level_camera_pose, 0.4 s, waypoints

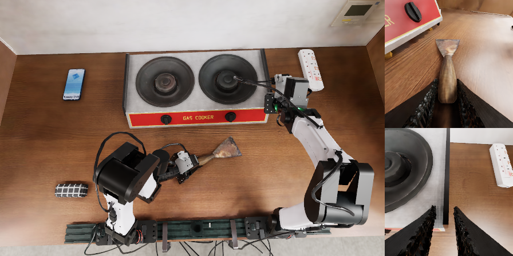R 286 777 419, -3 75 66, 100 0 4, 29. L 12 886 203, 82 44 36, 40 -1 -92, 36. Camera 899, -1 93 36, 100 1 0
R572694355497575566600500504029 L503721301582544536540499408036

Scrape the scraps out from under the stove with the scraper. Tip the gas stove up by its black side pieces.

R571694355497575566600500505000 L503721303582543538543499410000
